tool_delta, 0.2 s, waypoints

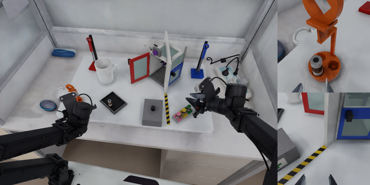R 204 599 447, -63 43 65, 72 0 69, 28. L -304 668 454, -39 43 81, 90 0 44, 27. Camera 710, -2 78 62, 100 2 0

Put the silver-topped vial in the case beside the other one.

R500500500 L502501516499500500501
